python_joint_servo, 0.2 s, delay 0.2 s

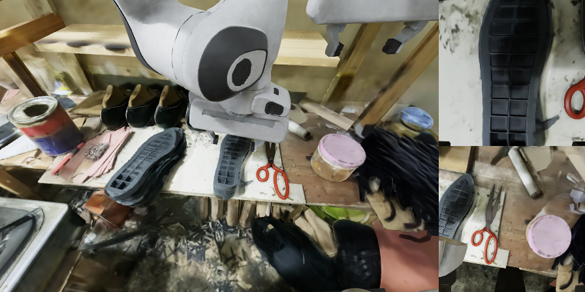R joints 0 -39 1 -158 0 120 44, 334 -224 329, 2 -1 -100, 4 -100 1, 78. L joints -23 9 -15 -147 9 151 14, 341 -40 119, -4 7 -100, -25 -97 -5, 77. Camera 39 7 437, 68 -3 -74, -4 -100 0
right.servo_j([0.001, -0.676, 0.020, -2.758, 0.003, 2.102, 0.766])
right.gripper.move(0.078)
left.servo_j([-0.403, 0.164, -0.257, -2.564, 0.154, 2.644, 0.240])
left.gripper.move(0.077)

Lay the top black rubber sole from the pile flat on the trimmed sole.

left.servo_j([-0.383, 0.130, -0.278, -2.592, 0.098, 2.631, 0.297])
left.gripper.move(0.078)
